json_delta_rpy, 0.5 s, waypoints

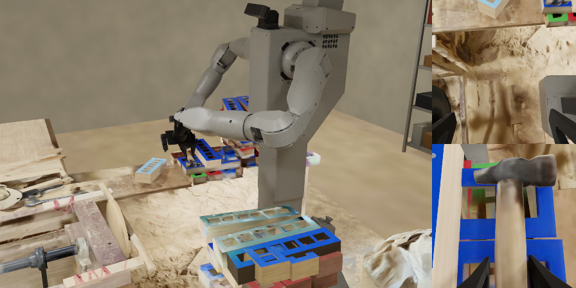R 302 -486 893, 1 54 -84, 100 -2 0, 36. L 503 -5 1137, 2 -63 -78, -100 -1 -2, 89. Camera 955 1766 1819, -32 -88 -34, -94 34 0

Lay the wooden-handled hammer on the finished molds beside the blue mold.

{"right": {"position": {"x": 7.7, "y": -9.5, "z": 101.6}, "rotation": {"roll": -0.2, "pitch": 0.6, "yaw": 0.0}, "grip": 0.93}, "left": {"position": {"x": 0.1, "y": 0.0, "z": 0.1}, "grip": 1.00}}
